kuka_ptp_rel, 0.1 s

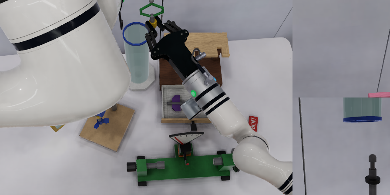R joints 27 107 58 85 83 18 -49, 534 -21 360, 86 50 14, -50 87 -3, 15. L joints -128 -50 -16 -79 -94 67 113, 506 49 555, 79 -8 -60, -9 -100 1, 14. Camera 133 33 914, 39 -4 -92, -9 -100 0

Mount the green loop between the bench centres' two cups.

R: PTP_REL {A1 -0.55, A2 -2.91, A3 0.14, A4 1.31, A5 0.73, A6 -2.42, A7 0.18}
R: GRIP(0.1)
L: PTP_REL {A1 2.34, A2 2.14, A3 0.50, A4 -3.63, A5 1.03, A6 -2.32, A7 -0.56}
L: GRIP(0.0)
